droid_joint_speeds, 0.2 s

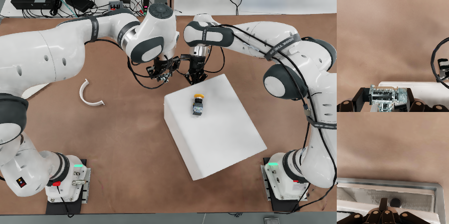R joints 35 45 -2 -83 27 91 8, 393 -108 87, -69 7 -72, 17 -95 -26, 0. L joints -52 10 -2 -108 1 118 -76, 366 45 261, 0 -1 -100, 39 -92 1, 61. Camera -95 27 1024, 36 0 -93, -1 -100 -1

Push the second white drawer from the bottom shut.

[-0.01, -0.01, 0.02, -0.16, 0.05, -0.22, 0.06, 1.00, 0.00, 0.00, 0.00, 0.00, 0.00, 0.00, 0.00, 0.77]
